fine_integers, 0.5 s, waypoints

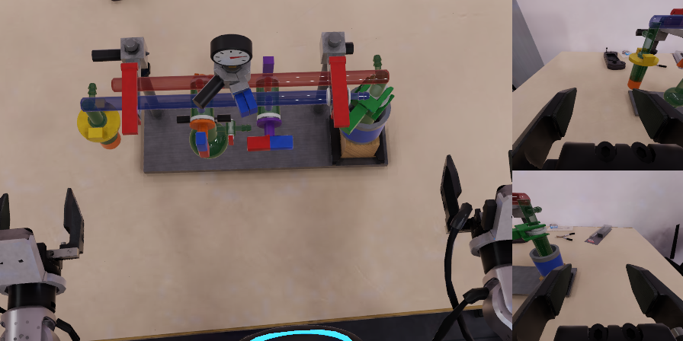R 299 -246 162, 99 2 -15, 2 -100 0, 70. L 287 266 159, 99 2 -16, 2 -100 0, 70. Camera 82 29 927, 28 -2 -96, -6 -100 0
29913,-24642,16222,-23763,-178,-20367,6978,28722,26571,15869,-23843,-334,-20269,6993

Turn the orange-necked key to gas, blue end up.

done
